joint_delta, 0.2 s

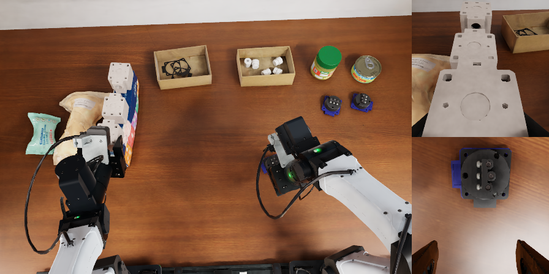R joints 21 82 43 -43 -1 2, 230 -157 65, 13 7 -99, 33 -94 -2, 60. L joints 10 63 13 24 13 7, 320 269 133, 90 -6 -42, -6 -100 1, 54. Camera 19 37 900, 36 0 -93, -3 -100 -1

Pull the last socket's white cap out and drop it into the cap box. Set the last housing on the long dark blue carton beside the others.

R502507492518509502501 L505542490547499506486
